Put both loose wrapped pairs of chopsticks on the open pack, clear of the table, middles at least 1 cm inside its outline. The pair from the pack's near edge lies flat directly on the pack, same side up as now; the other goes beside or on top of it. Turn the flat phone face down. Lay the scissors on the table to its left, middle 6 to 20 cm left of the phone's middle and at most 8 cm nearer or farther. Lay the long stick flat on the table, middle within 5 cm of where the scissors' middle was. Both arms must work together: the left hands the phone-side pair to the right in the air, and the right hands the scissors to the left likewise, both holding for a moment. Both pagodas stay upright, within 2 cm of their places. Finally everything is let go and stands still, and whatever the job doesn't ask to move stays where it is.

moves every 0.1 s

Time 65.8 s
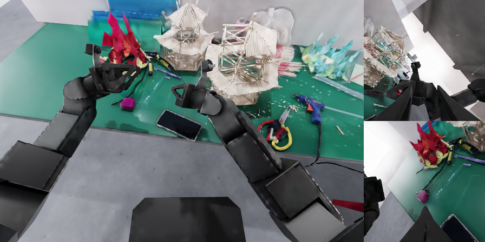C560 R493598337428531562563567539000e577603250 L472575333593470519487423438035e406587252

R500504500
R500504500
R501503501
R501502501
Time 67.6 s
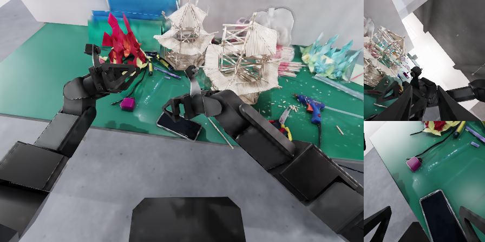C560 R494609327430561538567536565098e589594263 L472575333593470519488422438035e406588251

R503511491505483479500
R504513493504483479500
R504514497504483479500
R505515498504484478500
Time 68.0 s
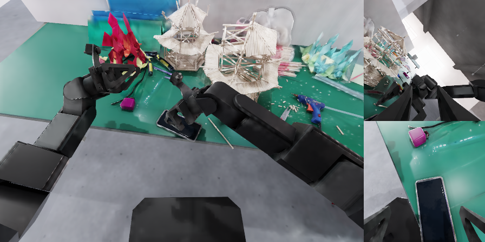C560 R495614323444579525555514582098e591587274 L472575333593470519488422438035e406588251

R504516500504485480500
R502515500503485482500
R497524502502492489500
R491531504502498497500
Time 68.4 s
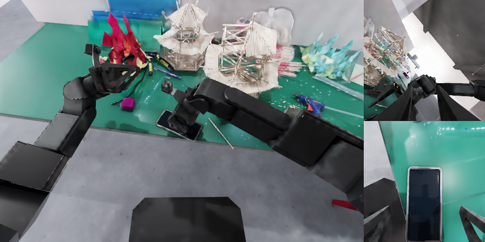C560 R497620324457588521543500590098e590581281 L472575333593470519488422438035e406588251

R488533499
R489532497
R492521496
R495511495
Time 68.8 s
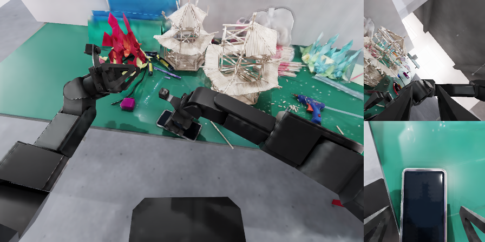C560 R494630326458588520543500590098e586583282 L472575333593470519488422438035e406588251

R496504494e495507494
R495503494e495507494
R494503494
R496500498
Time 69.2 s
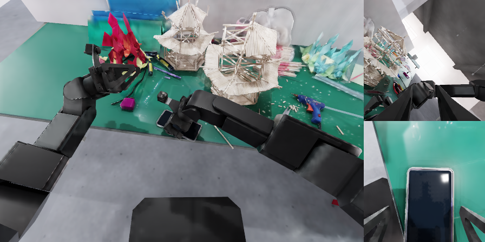C560 R493631324458589519542500591098e585584280 L472575333593470519488422438035e406588251

hold
hold
hold
hold
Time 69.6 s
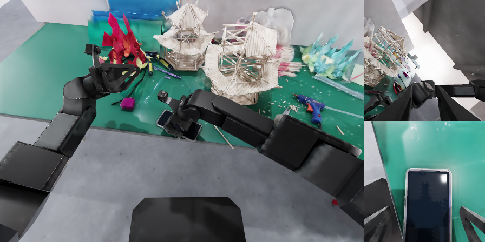C560 R493631324458588520542500591098e585584280 L472575333593470519488422438035e406588251

hold
hold
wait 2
R501505502500502500500
R502510504501504499500
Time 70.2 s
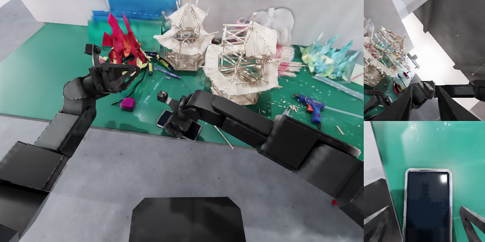C560 R493632325458588521544499590098e584585280 L472575333593470519488422438035e406588251

R502513503500503499500
R501513500
R501512500
R501512499
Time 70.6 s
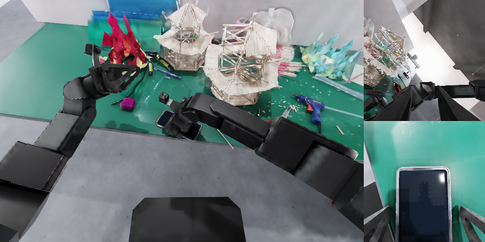C560 R494635326458588522546499589098e584586279 L472575333593470519488422438035e406588251

R500508498
R500505498
R500503498
R500503498
R500503498
R500503498
R500503498
R500503498
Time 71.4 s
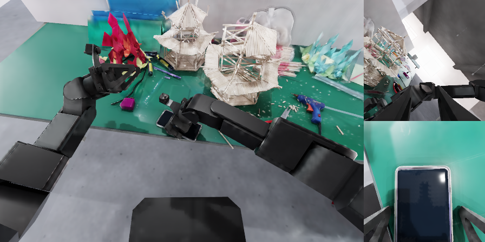C560 R494636326458588522546499589098e583586279 L472575333593470519488422438035e406588251

R500503498500500500460
R500503498500500499460
R504503500500501499460
R504502500499501499460
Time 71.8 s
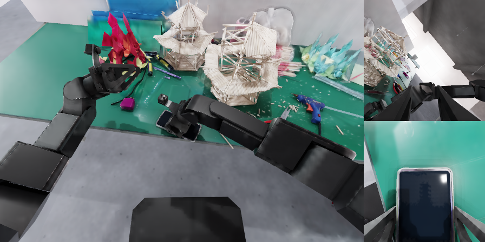C560 R492636325458588522545499589078e583586279 L472575333593470519488422438035e406588251

R503502500499500499460
R503502500500500499460
R504502500
R504502500
R504502500
R503502500
R502501500
R502501500
R502501500
R502501500
R502501500
R502501500
R502501500
R502501500
R502501500
R502494500
R502487501
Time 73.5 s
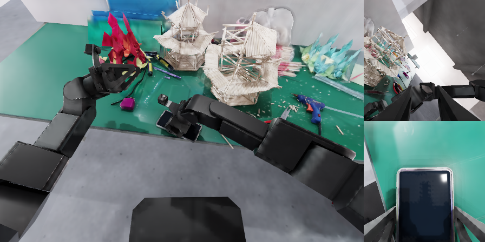C560 R493636325459588522545499589078e583586279 L472575333593470519488422438035e406588251

R501481502500501504490
R499475505500502508490
R496466506500504515490 Le508507496
R492458508501506522490 Le510509496
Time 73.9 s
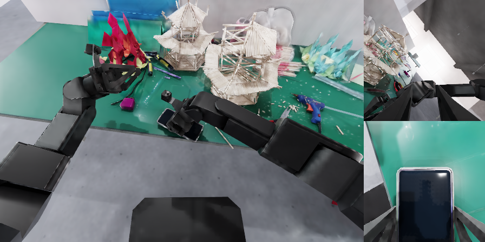C560 R494633325455587520547504588078e586586278 L472576333594471519488422439035e407588251

R494456507500507525490 L500498500500500499540
R496457506499508526490 L499501498500501501540
R496455508500508526490 L500503497500502502540
R494453508500507527490 L500504496500503503531
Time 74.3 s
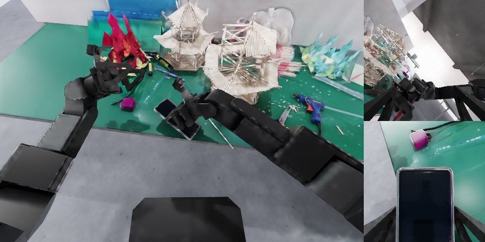C560 R492619326429566524552527581078e591589270 L472575332594470518487422438087e409590250

R494451510500508527490 L500505495500504503519e507505497
R495450512500508526490 L500506495500504504506e506505497
R494449511500508526490 L497504498500502502500
R494448512500508527490e489514484 L500507495499503503500
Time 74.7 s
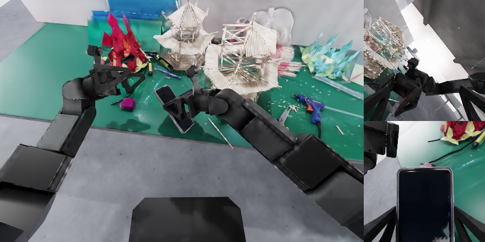C560 R491606329414542531549546574078e591593264 L472577330596475513488422438099e409590250

R490447510500508528490e483516483 L500507496499503503500
R489448510500508528490 L499507496499503503500
R492448509501508527490 L500506497499502502500
R496449511500509527490 L500506498499502502500
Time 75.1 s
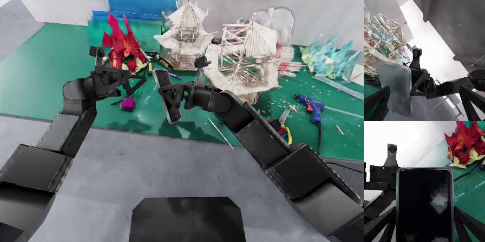C560 R488592332409512540538564567078e585598258 L473578329597477510488422438099e409590250

R495449509500508528490 L499505499
R495448509501508528490 L499504500
R497453509500507525490 L498503500
R499458509500507522490 L498502500
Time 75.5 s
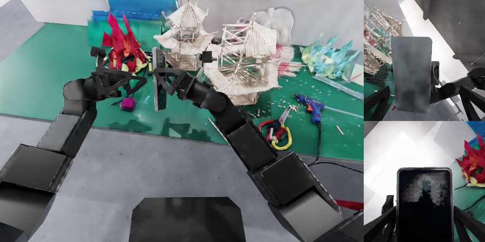C560 R485578335414485548521575562078e576602254 L473579328597478508487422439099e409590250

R502467508500506517490 L499501501
R502472506500504514490
R504479505501503509490
R505484505501502506490
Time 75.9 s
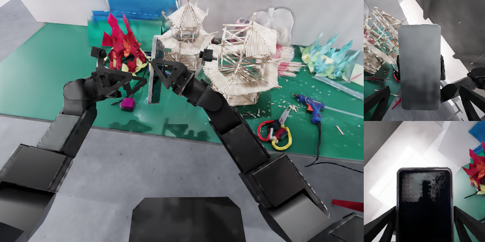C560 R484574336418476552515579560078e571604253 L473579328597478508487422439099e409590250

R506486504502502505490
R506485504502502504490
R505485503501502504490
R505484503502501504490
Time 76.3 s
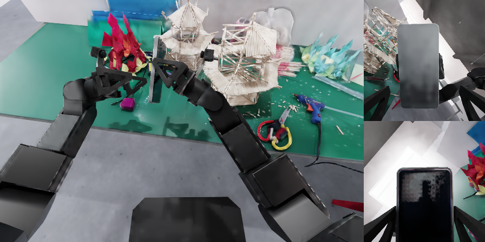C560 R485573337419475552514579560078e571604252 L473579328597478508488422439099e409590250

R503485501502501504490
R502490501
R501494500
R501497500
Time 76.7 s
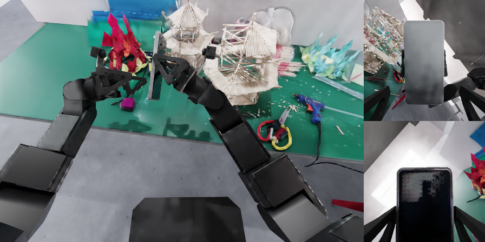C560 R486570336420472553513579561078e571604252 L473579328597478508488422439099e409590250

hold
hold
L509498501
L518496502
L525493502
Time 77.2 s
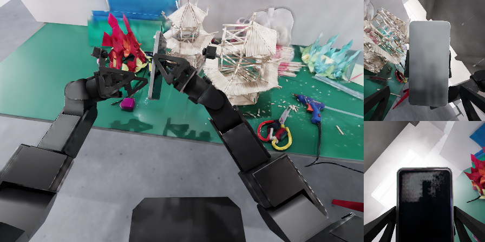C560 R486570337420472553513579561078e571604252 L474580329597480511490420440099e409590250

L532490500
L531487499503502499500
L527486498503502499500
L517489498502502499500
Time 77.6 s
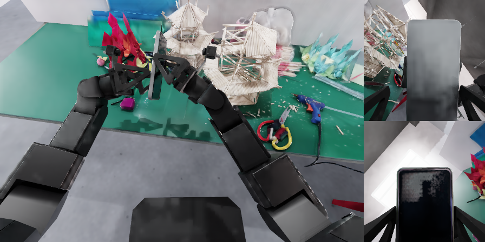C560 R486570337420472553513579561078e571604252 L483579331597479512490420441099e414592252

L510492496503502499500
L506493497
L506494497
L506494497
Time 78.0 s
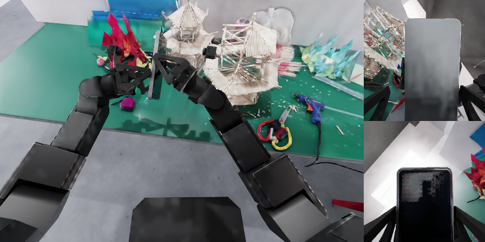C560 R486570337420472553513579561078e571604252 L484578331597479511490420440099e414592253

L506494497
L505495498501502500460
L503497499501501500460
L501498500500500500460
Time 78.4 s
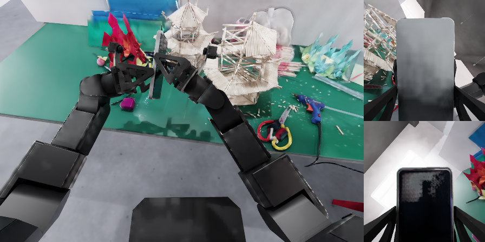C560 R486570337420472553513579560078e571604252 L485577330597479509489422439078e415592253

R498499499 L500502500499500500460
R498499499 L500502500500500500460
R498500498 L500501500499500500460
hold
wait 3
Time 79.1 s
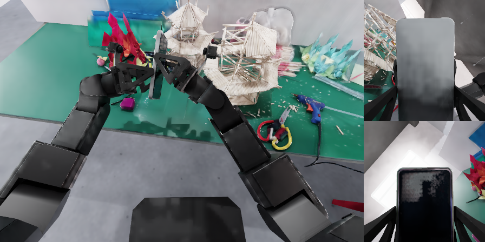C560 R486570337420472554513579560078e571604252 L485577330597479509489422439078e415592253

L500501500500500500514
L500501500500500500511
L500501500500500500509
hold
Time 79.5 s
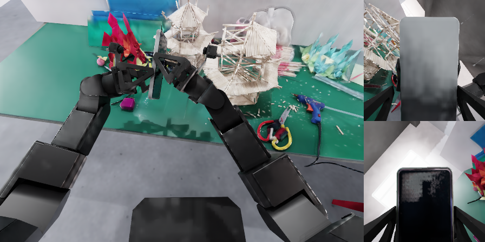C560 R486570337420471553512578561078e571604252 L486577330597479509489421439087e415592253

R500502501
R500502501
L502499500
L504499499
L503500499
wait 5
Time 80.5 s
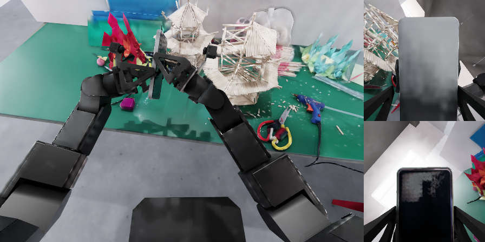C560 R486570337420472553513578561078e571604252 L486577330597479510489421439087e415593253

L501499500500500500460
L501499499500500500460
L500501500500500500460
L501500500500500500460
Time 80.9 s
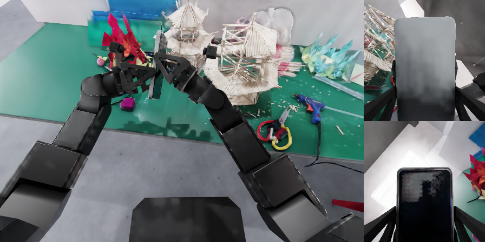C560 R486570337420472554513579560078e571604252 L486576330597478510489422439078e415593253

L500500500500500500460
hold
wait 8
R500499500501499500523
R500499500501499500523
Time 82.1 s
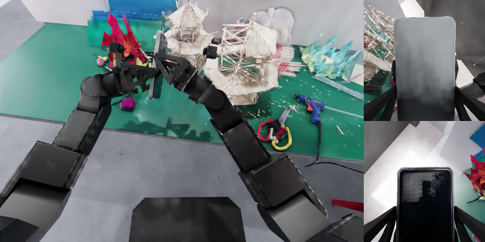C560 R486570337420472553513578561079e571604252 L486576330597479509489422438078e415593253

R500500501500500500520
R501503503
R501503502
R500502502
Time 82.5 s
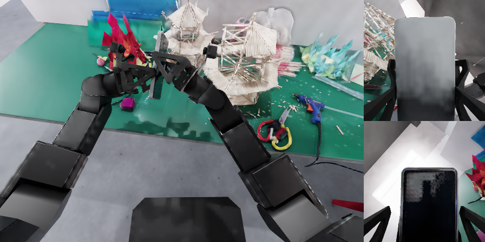C560 R486569336420471552512578562098e571604252 L487577330597479509489421439078e415593253

R500502502
R506504494
R512506486
R527511471498501498500
R541520460496502497500
R555519461490507491500 L495506502
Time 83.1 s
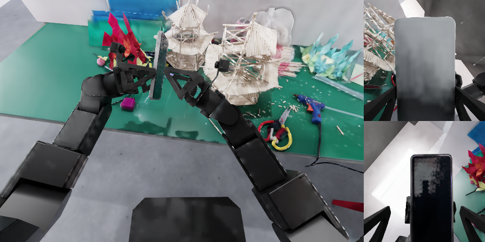C560 R493573327419474553513579560099e578605242 L487577330597479509489422439078e415593253

R563517471484512484500 L490512503
R564504471487512483500 L492519505497496508490
R561501473488511482500 L497522505495493515490
R561507478486512482460 L501518499496493517490
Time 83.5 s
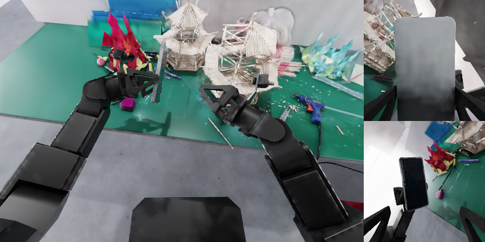C560 R520583317429515569545585528092e596601224 L486586332598493517504417444078e414592252

R564509481486512481460e529485474 L504517497497493520490
R565513484486511482460e529483479 L508515496497493520490
R566514488487512483476 L511516494498494520490
R568520490486512481492 L511514494498495519490
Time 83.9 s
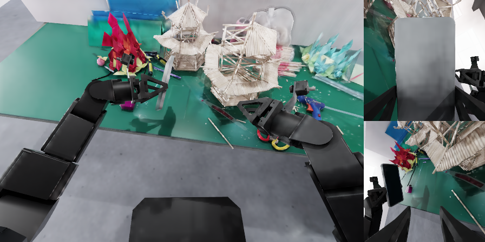C560 R545591312449547572568574500041e608594218 L488597334592526529537419454078e410591249

R567520492485511481500 L510515495497494520490
R567522495485511482500 L511515497498494520490e505502504
R568522499486511482500e530475502 L513513497498495519490e510503508
R567525507484512481500e526477517 L514514499497494518490
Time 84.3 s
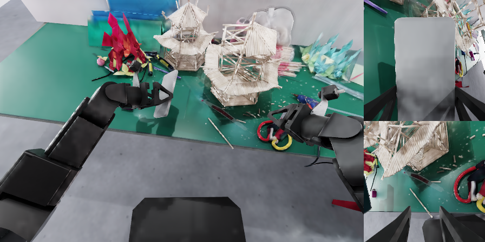C560 R567600310470570565580555478040e619586219 L487608334576554537565432467078e411591250

R563527514483513480500 L520511500498495518490
R553523526483512479500 L520508504498495518490
R545525529482512479500 L519508506498495518490
R539528538483511480500 L518511506497495519490
